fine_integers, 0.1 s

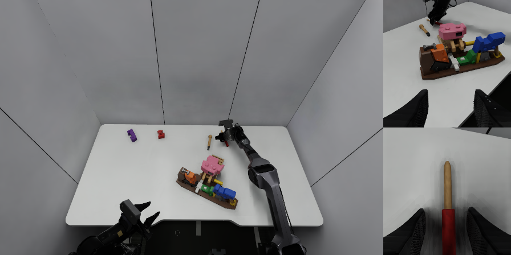R 611 -162 18, 50 8 -86, 21 -98 3, 38. L 124 185 220, 65 -62 -44, -69 -73 0, 43. Camera -101 59 970, 63 -2 -77, 0 -100 2
61074,-16171,1781,-29909,-3276,-8242,3777,12417,18525,22011,22092,-8772,13762,4252

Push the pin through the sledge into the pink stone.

60893,-16355,1776,-30019,-3281,-8082,3686,12417,18523,22017,22075,-8767,13784,4274
